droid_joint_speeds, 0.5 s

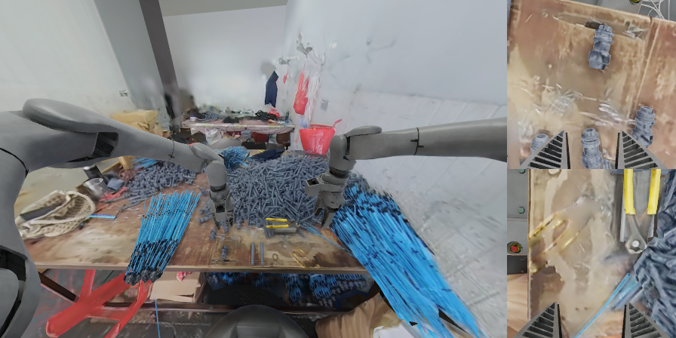R joints 62 -60 -123 -120 24 -50 64, 460 -251 160, 0 -1 -100, 100 5 0, 61. L joints -54 40 130 -96 8 -24 -55, 486 170 68, 1 0 -100, -21 98 0, 48. Base. Camera 42 28 662, 85 2 -52, 2 -100 1

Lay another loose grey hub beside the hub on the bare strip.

[0.00, 0.00, 0.00, 0.00, 0.00, 0.00, 0.00, 0.48, 0.16, -0.15, -0.09, 0.46, -0.11, -0.12, -0.03, 0.57, 0.000, 0.000, 0.000]
